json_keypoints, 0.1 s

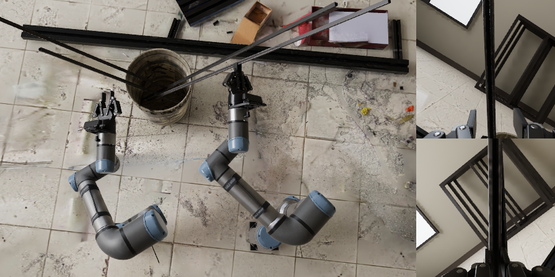R 622 -159 678, 100 -1 0, 0 -79 -61, 14. L 576 360 481, 100 0 0, 0 -84 54, 44. Camera -4 -3 2386, 20 -2 -98, -1 -100 2
{"right": {"points": [502.1, -158.2, 678.1, 622.2, -145.6, 688.9, 622.0, -173.0, 668.0]}, "left": {"points": [456.1, 359.5, 481.4, 576.2, 332.4, 498.2, 576.0, 386.6, 463.5]}}

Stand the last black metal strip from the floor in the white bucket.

{"right": {"points": [501.2, -101.2, 617.5, 621.2, -93.5, 623.0, 621.1, -110.4, 612.3]}, "left": {"points": [455.9, 359.5, 481.4, 576.0, 332.6, 498.1, 575.8, 386.4, 463.6]}}
